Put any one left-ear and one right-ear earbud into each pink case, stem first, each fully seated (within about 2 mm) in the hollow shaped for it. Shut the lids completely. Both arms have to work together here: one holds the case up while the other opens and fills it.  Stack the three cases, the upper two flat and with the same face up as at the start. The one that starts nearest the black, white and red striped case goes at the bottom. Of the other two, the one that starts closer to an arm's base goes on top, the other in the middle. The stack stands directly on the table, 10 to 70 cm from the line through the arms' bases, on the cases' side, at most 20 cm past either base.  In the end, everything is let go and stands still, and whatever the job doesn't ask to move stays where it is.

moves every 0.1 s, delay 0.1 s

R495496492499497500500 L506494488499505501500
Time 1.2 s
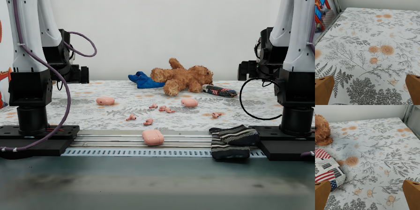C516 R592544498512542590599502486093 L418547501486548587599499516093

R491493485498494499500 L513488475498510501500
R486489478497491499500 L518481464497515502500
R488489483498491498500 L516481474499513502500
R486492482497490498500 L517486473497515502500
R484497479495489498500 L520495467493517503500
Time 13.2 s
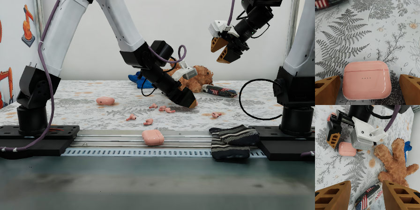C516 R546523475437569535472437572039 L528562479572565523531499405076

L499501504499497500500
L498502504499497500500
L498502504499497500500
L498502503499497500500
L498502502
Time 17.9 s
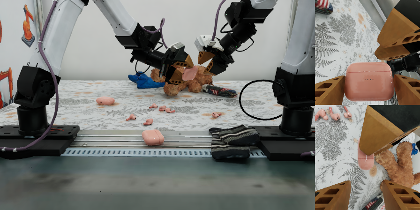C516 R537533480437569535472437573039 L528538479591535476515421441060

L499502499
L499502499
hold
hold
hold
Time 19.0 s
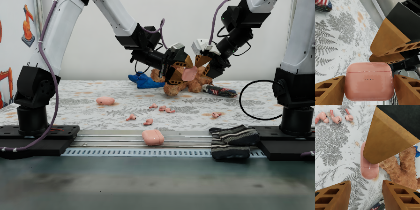C516 R534536479435568534472437572039 L528538478590535475515420442060

R491500505503500503500
R492501504502501503500
R494500503
R496499503
R498497504
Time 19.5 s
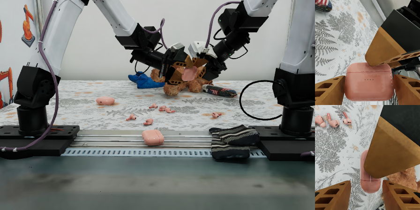C516 R531537479434566535473435571039 L528538478590535475515420442060

R499498503
R499498502
R499498502
hold
hold
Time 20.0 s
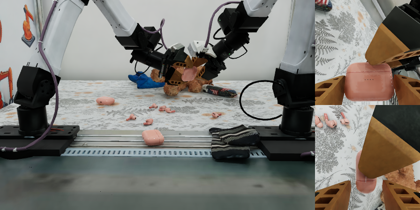C516 R531537480433565536474434571039 L527539478590535475515420442060

hold
hold
R500499501501500500493
R500500500501500500493
R500500500500500500486
R500500500500499500486
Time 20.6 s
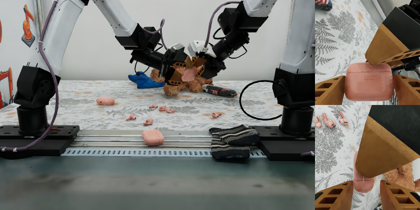C516 R531537480434565537474434571028 L527539478590535475515420442060

R501500499500500500486
R500499500500500500492
R500498500500499500494
R500498500501499500494
R500499500500499500494
R502499500499505504504 L501500499501497498490
R503499500498511509500 L502501497501493495490
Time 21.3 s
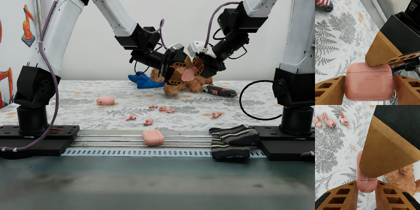C516 R531537480434565537475435571019 L527539479591534476515420442060

R503499500497513511500 L501500498502491494490
R503493503499514512500 L501494501503490493490
R502484509502514512500 L503485508505490492490
R502482510503514512500 L503483509506490492490
R502483509503514512500 L503484509506490492490
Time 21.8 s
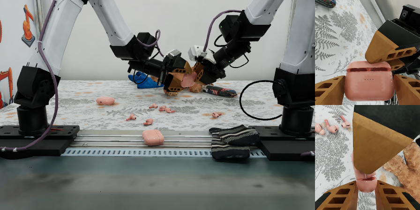C516 R531541477433562540491439579019 L527543476594529483515418444060

R501484508502514512500 L503485508506490492490
R502484508502514512500 L503485507506490492490
R502483509503514512500 L502485508506490492490
R502484509503514512500 L502485508506490492490
R502484508503514512500 L502486507506490492490
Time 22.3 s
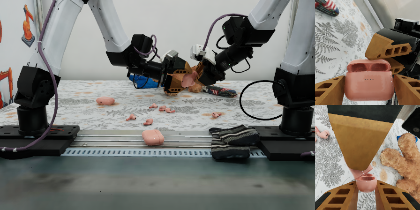C516 R532542477432556548509442581019 L527543476597523493515418444060

R502484508503514512500 L502486507506490491490
R503485508502514512500 L503486507506490491490
R503486508502517514500 L503487507506488489490
R503487507501520515500 L503488506506487488490
R503488506501516512500 L504490505505490489490
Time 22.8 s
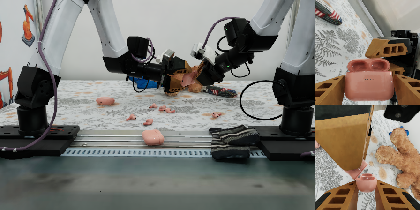C516 R532541478434549557529447580019 L526542475598517505517419444060

R504487507502512508500 L505488507505493491490
R504485509504508505519 L505486508505495493490
R503487507505505504519 L504488506505497495490
R502489505504503503512 L504492504504498496490
R502490504504503502500 L504494503503499497490
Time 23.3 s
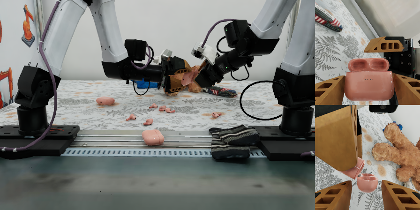C516 R532540478436546562538450577037 L527541477599512510515419443060

R501491504504502502500 L503495502503499498490
R501493503503502501500 L503498501
R500497501 L502499501
L502499501
hold
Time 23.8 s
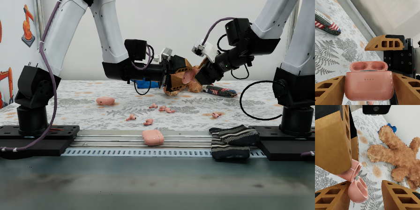C516 R533538480437543565541448575037 L527540477599510511514420441060

hold
hold
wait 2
R505500498
R510500496
R520500491
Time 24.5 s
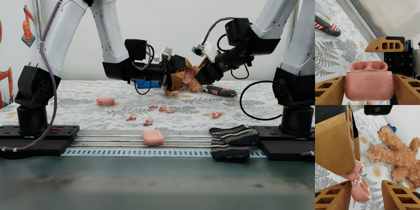C516 R533537479437542565541447574037 L528539477599509511514420441060

R528502485
R530508479495498492500 L499499504501499501490
R526513475490495485500 L499497509502497501490
R516521470485493480500 L499494513504496502490
R512526469482493477500 L499492515506495502490
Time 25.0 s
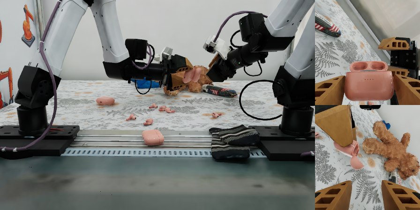C516 R543536473441547566539445574037 L528539478599510512515421440060

R508526470482494475500 L498491516506494502490
R507526470482495474500 L497489517507494502490
R505525471483496474500 L497486518507493502490
R506523474483497473500 L497483518508493501490
R506519476484498473500 L497480518508493501490
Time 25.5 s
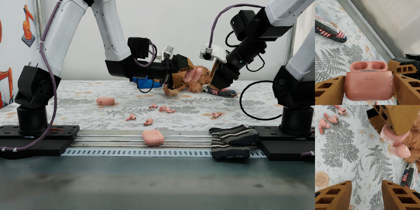C516 R542543464453571553520450585037 L529539483598513518521425438060

R506518478484498473500 L497478518509494501490
R508519478484499473500 L497475518509494500490
R509519478483500472500 L497473517510494500490
R510517479483500472500 L498471516510494500490
R510514479483501472500 L499470516511494500490
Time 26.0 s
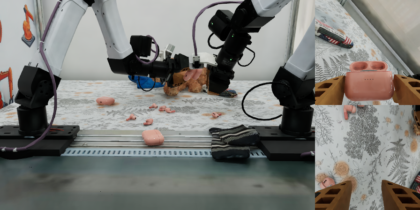C516 R539548457475589537500461592037 L530539488596515524528430435060

R512512479484501472500 L498468516511494499490
R514511479484501472500 L498468516511493499490
R516510479484500472500 L498468516511493499490
R517509479484500472500 L498468516511494499490
R517507479484500472500 L499467514511494499490
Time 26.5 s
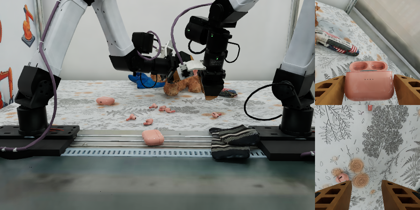C516 R537551453496596526490474596037 L530536493594516531533435432060

R518506480485500474500 L499468512510495499490
R520504481486500476500 L498469510509495499490
R521504482487500477500 L499469509509496499490
R520505483487499476500 L499468509509496498490
R519505484487499476500 L500467509509496498490
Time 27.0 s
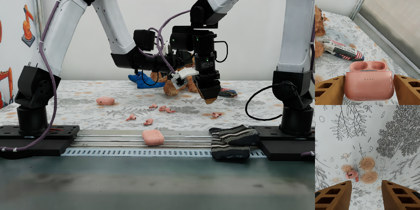C516 R537554450516597516484486598037 L530535496592516536538440430060

R519503486489499480500 L499468506508497498490
R519499488491500485500 L499471504507498498490
R519496489492500488500 L499472501506499497490
R517496490493500489500 L499472501506499497490
R516496490493500489500 L499471501505500497490
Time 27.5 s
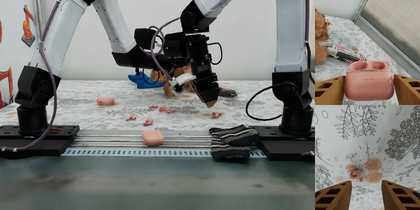C516 R538556449523596513482491598037 L530534498591516539540442429060

R516496491493500490500 L499471501505500497490
R515497490493500490500 L499473501505500496490
R515498490494500492500 L499481501504500497490
R514498491495500493500 L499494500
R510498493496500495500
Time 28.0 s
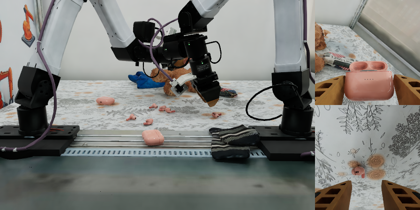C516 R540555447529595509482496598037 L530527498591512539539444427060

R507499495497500497500
R504500498
R501500499
hold
hold
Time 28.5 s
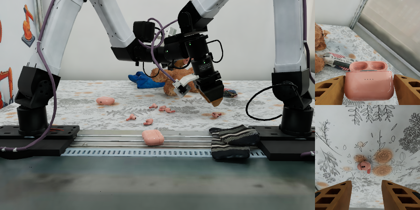C516 R542555446532594507482499598037 L530526498591511539539444427060

L499502500
L499503500
L499504500
L499504500
L499504500
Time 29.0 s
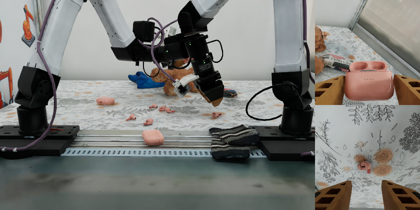C516 R542555446532594507482499598037 L530526498591510539538445426060

L499505500
L499505500
R501508500500501501500 L500504500
R502513499500503501500 L500505500
R502518499500503501500 L500504500
R503520498500504500500 L500504500
R504519498501504501500 L500504500
R503515499501504501500 L500504500
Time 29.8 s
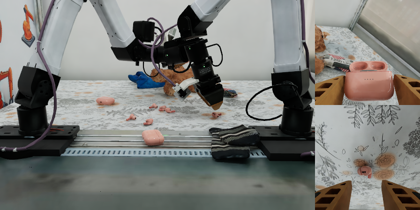C516 R542559446533594506482500598037 L530526498591510539538445426060

R503514499501504502500 L500504500
R502514499501504502500 L500504500
R503516499501504501500 L500504500
R502515498500504501500 L500504500
R502513499500504501500 L500504500
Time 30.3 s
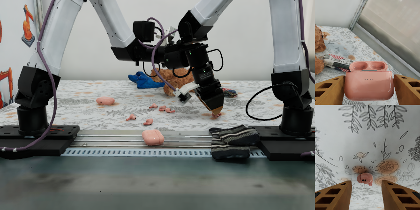C516 R543562446533594506483500599037 L530526498591510539538445426060

R502509499501503501500 L500504500
R503508498501503501500 L500503500
R503507497500503501500 L500504500
R503506497500503501500 L500504500
R503506498 L500503500
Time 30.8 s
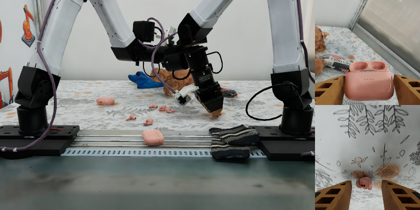C516 R543563446533594506484499599037 L530526498591511539538444426060

R502505498 L500502500
R501503499
hold
hold
hold
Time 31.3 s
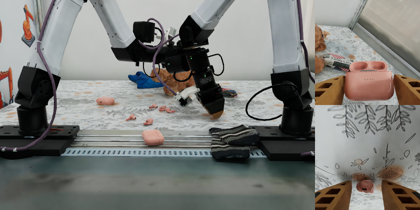C516 R543564446533594506486498599037 L531526498591511539538444426060

hold
R500500499500500500479
R500500500500500500479
R500500500500500500488
R500499500500500500494
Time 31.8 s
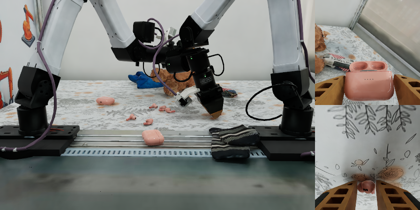C516 R543564445533594506487498599022 L531526498591511539538444426060

R500499500500500500494
R500499500500500500494
R501491500503506503504
R503482500506512506500
R505472501509516510500 L500500499502497501490
R506464503511518512500 L500499499505495501490
R508460504511519512500 L500498499509492501490
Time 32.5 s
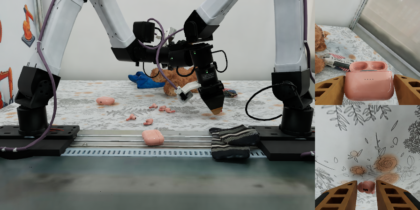C516 R544558447525596510500489599022 L530527499590512541540445427060

R510459503509519510500 L501494498514490501490
R512459504508519510500 L502489499517489500490
R511457506508519510500 L501486501519488499490
R508454511509520512500 L500484503519487498490
R504451516510520513500 L499485503519487498490
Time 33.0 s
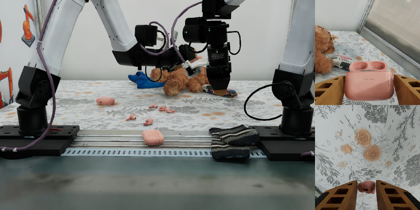C516 R548544450515597517527480594022 L530528498585509552550456426060

R502452518509519514500 L499485501518487498490
R502453518509519513500 L499483501518488498490
R501454519508519513500 L499482500517488498490
R501453520508519514500 L499481500516488498490
R500453523508520514500 L499481498515488499490
